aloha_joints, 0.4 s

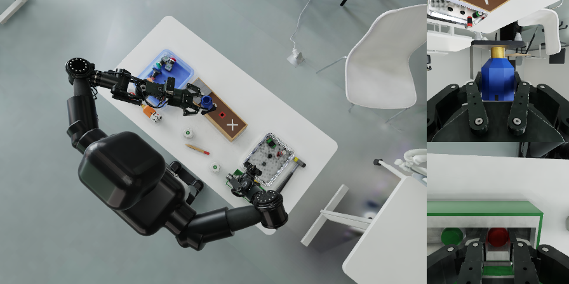R joints 98 -36 -58 108 -26 7 -23, 235 -283 57, 0 0 -100, -5 100 0, 25. L joints -59 49 -11 -112 101 -1 5, 396 50 267, 55 -76 -34, 81 59 -1, 50. Camera 143 -203 1316, 14 11 -98, 65 -76 0
[-1.021, 0.853, -0.190, -1.951, 1.760, -0.014, 0.088, 0.57, 1.710, -0.623, -1.016, 1.893, -0.456, 0.125, -0.399, 0.29]

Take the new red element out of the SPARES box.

[-1.021, 0.853, -0.190, -1.951, 1.760, -0.014, 0.088, 0.09, 1.796, -0.665, -1.023, 1.945, -0.437, 0.168, -0.425, 0.00]
